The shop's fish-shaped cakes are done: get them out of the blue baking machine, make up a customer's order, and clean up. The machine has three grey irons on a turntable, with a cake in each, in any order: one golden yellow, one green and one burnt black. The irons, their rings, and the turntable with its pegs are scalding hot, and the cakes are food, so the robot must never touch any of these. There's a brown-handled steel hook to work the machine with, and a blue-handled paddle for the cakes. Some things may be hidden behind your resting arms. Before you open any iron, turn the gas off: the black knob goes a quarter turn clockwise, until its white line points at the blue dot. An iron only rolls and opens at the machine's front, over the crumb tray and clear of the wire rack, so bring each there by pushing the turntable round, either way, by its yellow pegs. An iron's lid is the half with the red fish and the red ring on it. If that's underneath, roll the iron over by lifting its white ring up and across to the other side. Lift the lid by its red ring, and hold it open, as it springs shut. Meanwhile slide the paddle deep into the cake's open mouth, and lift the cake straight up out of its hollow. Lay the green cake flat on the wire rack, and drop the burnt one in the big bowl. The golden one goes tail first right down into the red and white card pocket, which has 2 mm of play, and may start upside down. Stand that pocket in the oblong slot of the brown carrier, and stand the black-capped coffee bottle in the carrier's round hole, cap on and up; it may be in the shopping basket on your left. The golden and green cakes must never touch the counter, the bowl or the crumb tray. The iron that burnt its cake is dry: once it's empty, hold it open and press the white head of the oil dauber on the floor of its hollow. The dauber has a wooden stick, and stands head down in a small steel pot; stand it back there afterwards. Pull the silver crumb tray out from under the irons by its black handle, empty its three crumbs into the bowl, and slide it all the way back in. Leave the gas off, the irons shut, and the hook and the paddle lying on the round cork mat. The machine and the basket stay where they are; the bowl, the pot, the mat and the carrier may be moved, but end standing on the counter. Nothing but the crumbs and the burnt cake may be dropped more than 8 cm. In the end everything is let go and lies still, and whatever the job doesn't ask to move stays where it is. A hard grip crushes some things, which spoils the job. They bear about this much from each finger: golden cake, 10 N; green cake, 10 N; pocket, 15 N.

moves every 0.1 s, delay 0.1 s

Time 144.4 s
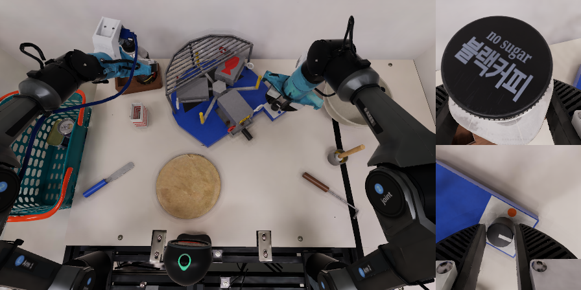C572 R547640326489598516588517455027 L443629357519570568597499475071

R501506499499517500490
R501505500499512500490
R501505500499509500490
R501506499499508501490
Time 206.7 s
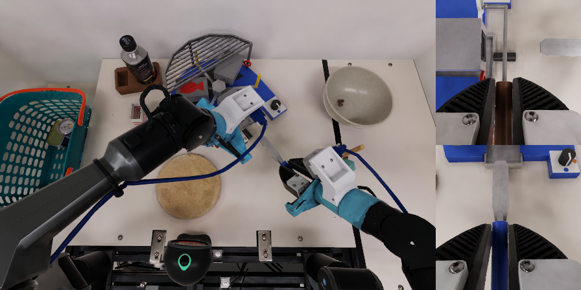C572 R543623276462576553582500558016 L513622297540587528559499419015

L494500515
L498500510
L501500505
L503499503
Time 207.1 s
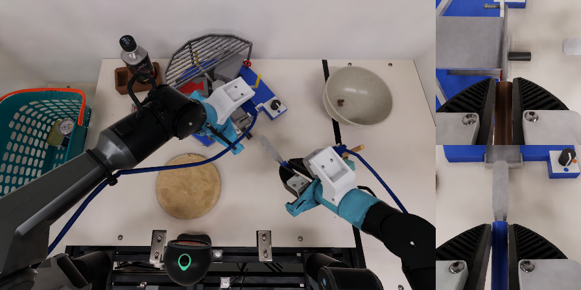C572 R543623276462576553582500558016 L510623301540587528560499420015

L500488499
L496477496
L488473490
L481471485
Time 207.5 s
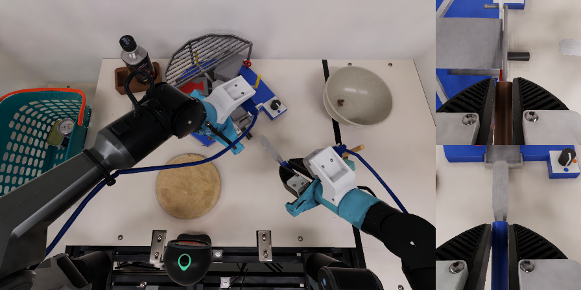C572 R543623276462576553582500558016 L510620300540587528559499419015

L474477482
L470486480
L469498480
L469505479
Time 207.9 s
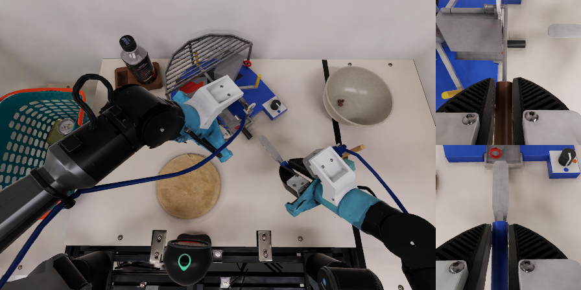C572 R543623276462576553582500558016 L502613294541587528559499419015

L473514481
L476520484
L482526489
L487530492
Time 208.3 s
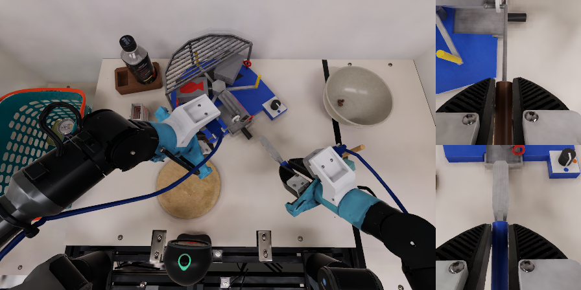C572 R543623276462576553582500558016 L493618288540587528559498419015

L493528497
L498525500
L502520504
L504521506
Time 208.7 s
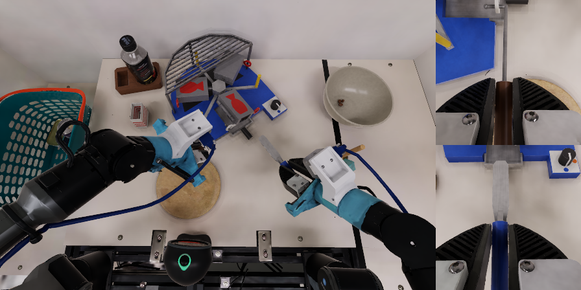C572 R543623276462576553582500558016 L491626286541587528559499419015

L503516504
L501511502
L501506501
L500504501
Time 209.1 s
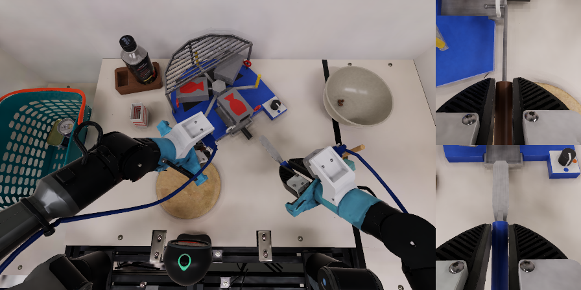C572 R543623276462576553582500558016 L492630287541587529559499419015

L501501497
L501497494
L509496483
L516496474
L526490485
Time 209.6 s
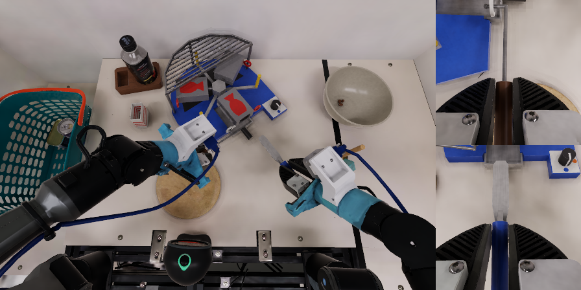C572 R543623276462576553582500558016 L494630284541587528560498420015

L531486502
L531483513
L530485517
L526488516
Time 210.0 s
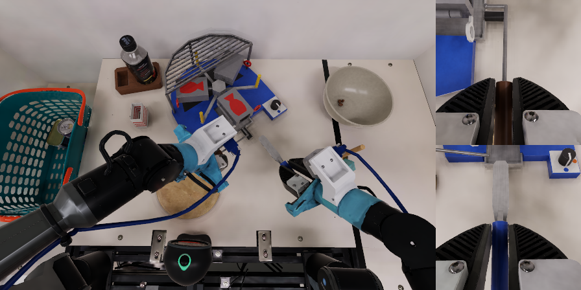C572 R543623276462576553582500558016 L504626284542586529560498420015

L522490515
L518491512
L514493509
L509497509
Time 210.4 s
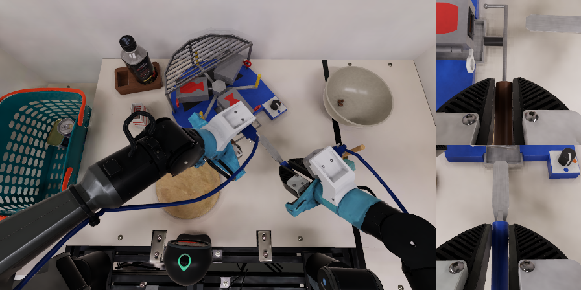C572 R543623276462576553582500558016 L511622289542586529560498420015

L505500509
L503502509
L502502510
L502501510
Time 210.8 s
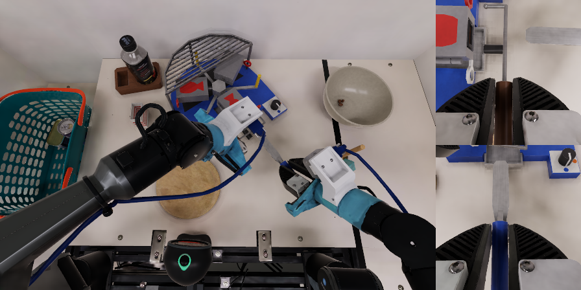C572 R543623276462576553582500558016 L514623291541587528560498420015

L502500511
L502500510
L501500507
L500499503
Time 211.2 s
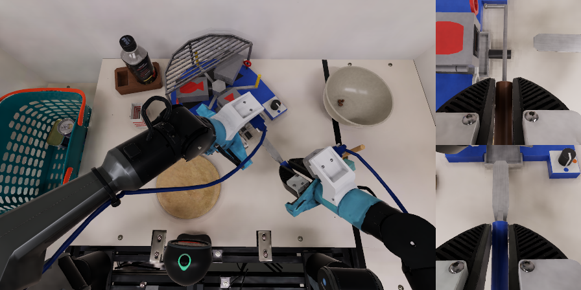C572 R543623276462576553582500558016 L514624294541587529559499420015

hold
L500498501
L500498501
L500498501
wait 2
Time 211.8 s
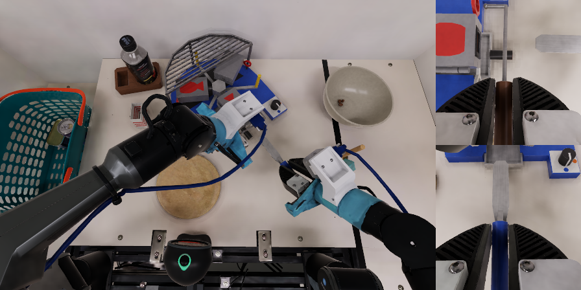C572 R543623276462576553582500558016 L514624295540587529559499419015

hold
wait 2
L495500506
L491500513
L487500517
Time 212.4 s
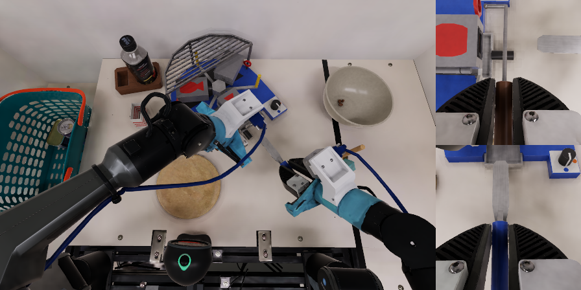C572 R543623276462576553582500558016 L514623296540587529559499419015

L487500518
L492500511
L497500505
hold
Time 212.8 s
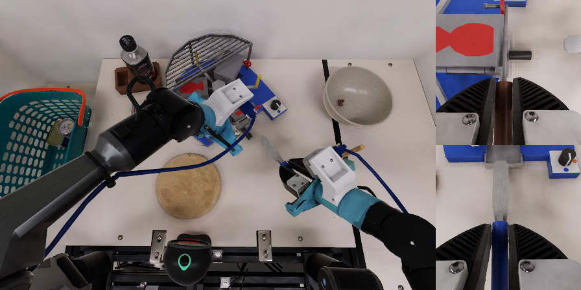C572 R543623276462576553582500558016 L510623301540587529559499419015

hold
L500495498
L500491497
R492504512 L496481495
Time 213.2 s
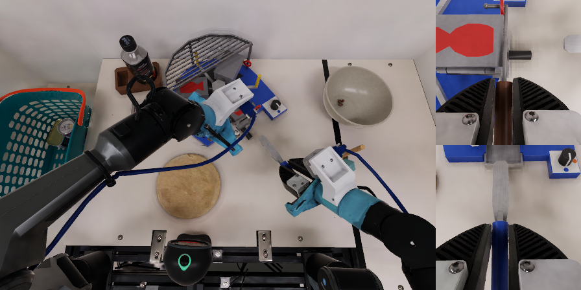C572 R543623276462576553582500558016 L510623301540587529559499419015

R485509525 L493472493
R484509530500500500490 L492470493
R485505531 L486467490
R484502530 L479466487
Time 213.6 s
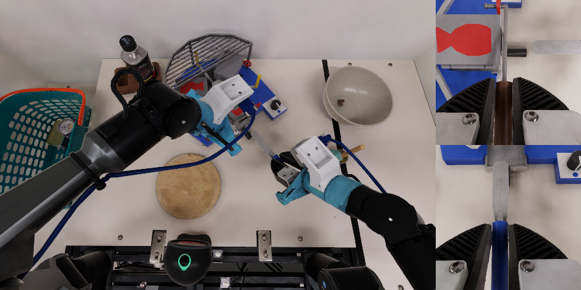C572 R539627282462577551581501559016 L508617299540587527559498419015

R489500521 L474470483
R495499512 L473478482
R498499505 L475485485
R499499503 L483491490
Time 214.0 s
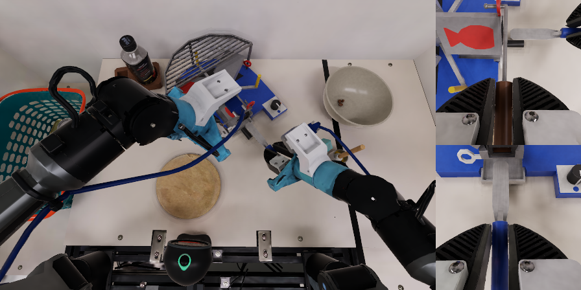C572 R536627288462577551581501559016 L502608294541587528559498419015

R500499502 L486495491
R500499502 L487498491
L486499491
L488499492
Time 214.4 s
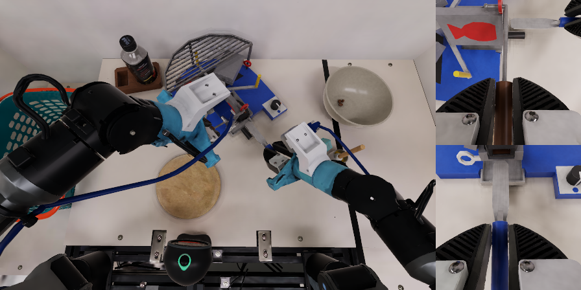C572 R536627289462577552581501559016 L497607291540587528559499419015

L490499493
L491500494
L491500494
L491500494
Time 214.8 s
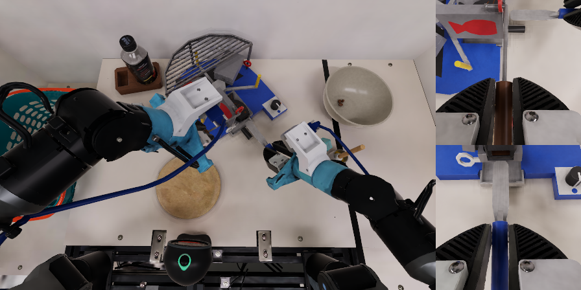C572 R536627289462577552581501558016 L494607289540587528559499419015

L493500495
L496500497
L498500498
L498500499
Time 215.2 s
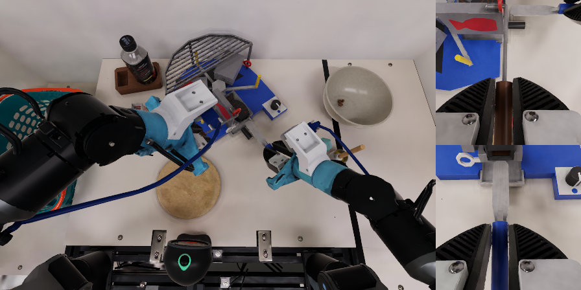C572 R536627289462577552581501558016 L493607288540587528559499419015

L498500499
L498500499
hold
hold
hold
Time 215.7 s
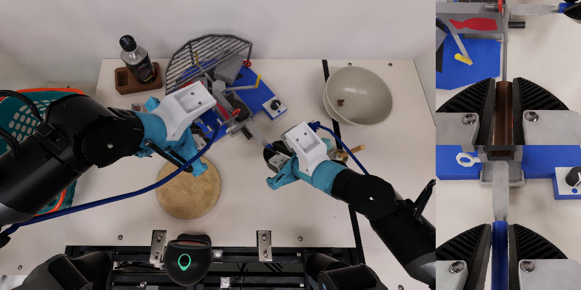C572 R536627289462577552581501558016 L492607288541587529559499419015

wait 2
R499499502501499500490
R498498504
R497498505
R496498506
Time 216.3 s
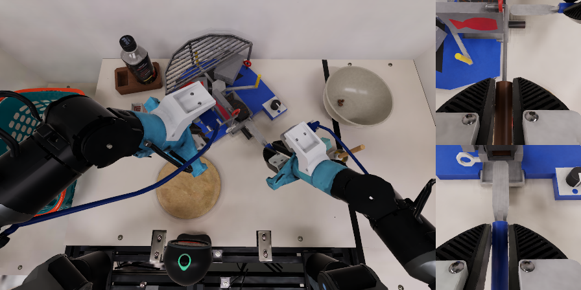C572 R535627289462577552581500559016 L492607288541587529559499419015

R496498506
R496498506
R496498507
R496498507
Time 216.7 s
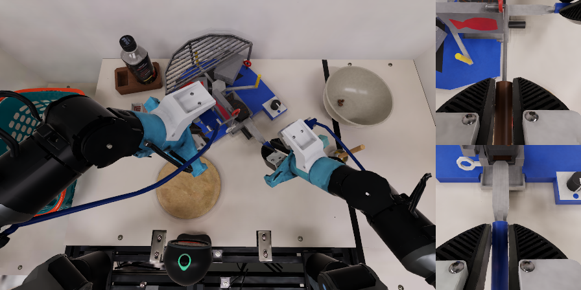C572 R534627291462577552580500559016 L492607288541587529559499419015

R496498507
R495498508
R495499509
R495499509
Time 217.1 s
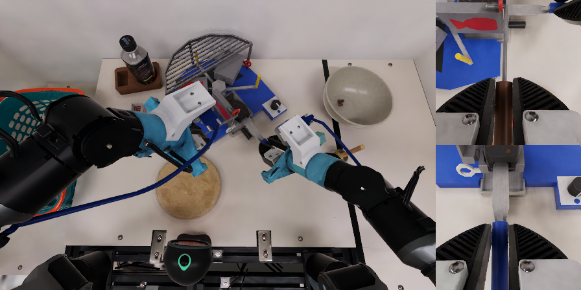C572 R533627293462576552581500559016 L492607288541587529559499419015

R495499509
R495498508
R495498508
R495498508
